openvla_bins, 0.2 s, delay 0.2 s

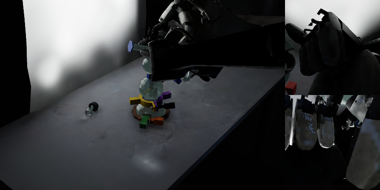R 133 -183 1262, -12 75 -65, 69 -41 -60, 30, tips 43 101 69, 46 45 74, 27 74 5, 40 74 -9, 51 73 -27. L -2 -150 1197, -80 45 40, -20 -82 53, 17, tips 36 -94 67, 35 -50 69, 12 -75 5, 24 -76 -10, 38 -77 -26. Camera 737, 0 -86 -51

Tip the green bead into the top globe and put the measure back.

128 128 128 128 128 128 93 128 128 128 128 128 128 128 128 128 128 128 128 128 128 128 126 130 128 138 141 104 0 128 128 128 128 128 128 128 128 128 128 128 128 128 128 128
